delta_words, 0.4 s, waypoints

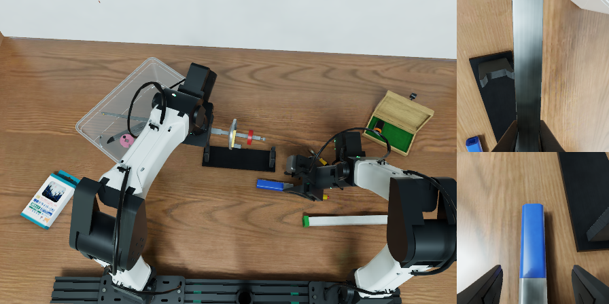R 175 884 304, -76 64 11, 15 1 99, 48. L -54 769 404, 11 94 32, 17 -34 93, 14. Camera 933, 1 91 41, 100 -2 0

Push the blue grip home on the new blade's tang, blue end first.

R left 5 down 7 near 2 tipaway 0 close 1 L right 0 tipaway 0 close 14
